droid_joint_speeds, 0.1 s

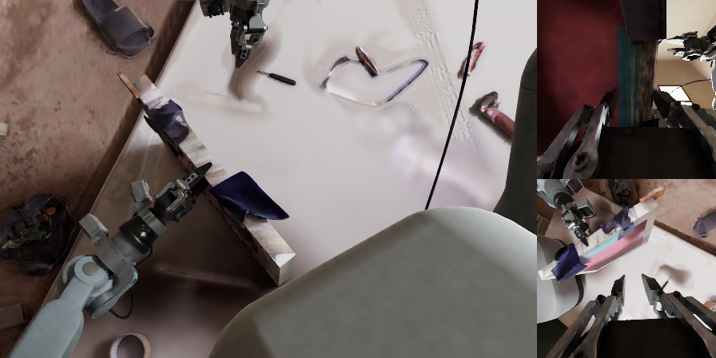R joints 67 69 -127 82 89 -20 -54, 517 -132 452, -7 31 -95, 96 -24 -15, 30. L joints 38 -36 39 -90 -121 27 37, 392 1 333, 27 -96 0, 2 0 100, 55. Camera 98 35 1180, 26 -14 -96, -48 -88 0

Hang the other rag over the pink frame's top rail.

[0.00, 0.00, 0.00, 0.00, 0.00, 0.00, 0.00, 0.71, -0.01, 0.00, 0.02, 0.00, -0.01, 0.00, 0.01, 0.45]
